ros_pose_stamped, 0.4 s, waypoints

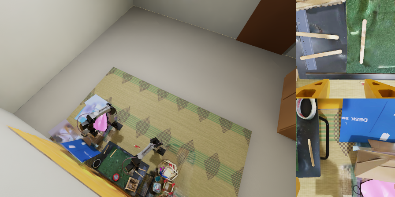R 272 -351 308, 48 1 -88, 0 -100 -1, 94. L 306 201 164, 20 -4 -98, 3 -100 5, 33. Camera 327 378 1814, -42 -24 -87, -49 87 0
right_pose: {position: {x: 0.2717, y: -0.3513, z: 0.3079}, orientation: {x: -0.968, y: 0.002, z: -0.250, w: 0.005}}
right_gripper: {position: 0.0940}
left_pose: {position: {x: 0.3064, y: 0.2014, z: 0.1645}, orientation: {x: 0.995, y: 0.017, z: 0.099, w: 0.021}}
left_gripper: {position: 0.0331}

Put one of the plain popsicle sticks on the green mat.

left_pose: {position: {x: 0.3132, y: 0.1651, z: 0.0978}, orientation: {x: 0.998, y: 0.028, z: 0.051, w: 0.026}}
left_gripper: {position: 0.0316}
